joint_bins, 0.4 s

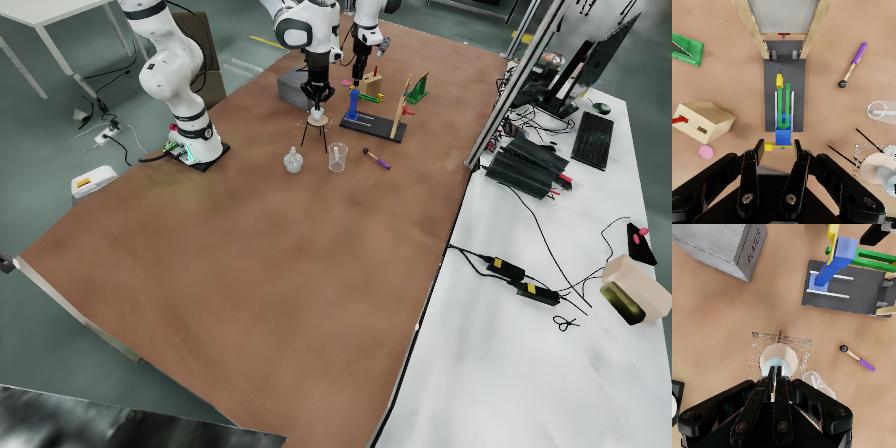R joints 16 -7 23 -143 4 137 -70, 353 -228 186, -1 2 -100, 96 29 0, 7. L joints -20 30 -38 -98 21 120 -72, 415 13 199, 0 0 -100, 14 -99 0, 52. Camera 860 -1147 876, -22 54 -81, 89 46 7

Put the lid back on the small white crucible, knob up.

128 128 128 128 128 128 128 0 126 128 130 128 126 128 129 152
